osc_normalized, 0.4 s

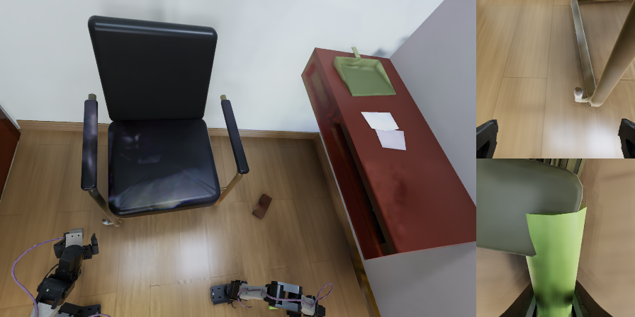R -118 -656 17, 1 4 -100, -99 17 0, 22. L 277 301 291, 82 4 -58, 4 -100 -1, 90. Camera 6 -2 1460, 46 -30 -84, -15 -95 26

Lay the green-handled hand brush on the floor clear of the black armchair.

[0.005, 0.001, 0.003, 0.000, 0.009, 0.013, 0.75, 0.000, 0.000, 0.000, 0.000, 0.000, 0.000, -1.00]
